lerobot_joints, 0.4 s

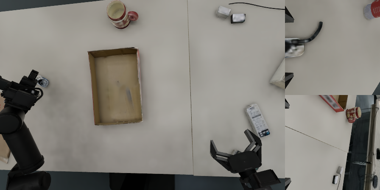R joints 36 -11 -45 -140 -10 44 52, 302 -405 186, 81 27 -53, 32 -95 1, 107. L joints -16 14 10 -93 63 43 76, 499 424 71, 34 51 -79, 84 -55 0, 84. Camera 447 -197 739, -3 13 -99, -2 -99 -13
{"right_j1.pos": 35.6, "right_j2.pos": -10.6, "right_j3.pos": -45.2, "right_j4.pos": -140.3, "right_j5.pos": -10.3, "right_j6.pos": 43.7, "right_j7.pos": 52.0, "right_grip.pos": 100, "left_j1.pos": -16.0, "left_j2.pos": 13.9, "left_j3.pos": 9.6, "left_j4.pos": -92.8, "left_j5.pos": 63.4, "left_j6.pos": 43.1, "left_j7.pos": 75.6, "left_grip.pos": 79}

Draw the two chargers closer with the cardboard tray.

{"right_j1.pos": 33.1, "right_j2.pos": -12.4, "right_j3.pos": -29.9, "right_j4.pos": -140.4, "right_j5.pos": -16.6, "right_j6.pos": 43.3, "right_j7.pos": 31.5, "right_grip.pos": 100, "left_j1.pos": -16.0, "left_j2.pos": 13.9, "left_j3.pos": 9.6, "left_j4.pos": -92.8, "left_j5.pos": 63.4, "left_j6.pos": 43.1, "left_j7.pos": 75.6, "left_grip.pos": 80}
